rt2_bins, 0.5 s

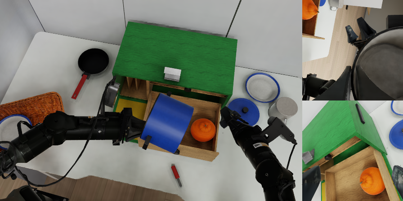R 334 -237 258, 78 26 -58, -21 -76 -62, 99. L 236 4 335, 28 -92 -29, 21 -24 95, 5. Camera 12 -48 990, 42 8 -91, 20 -98 0

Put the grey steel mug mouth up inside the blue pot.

0 152 99 108 100 133 130 0 128 128 128 128 128 128 255
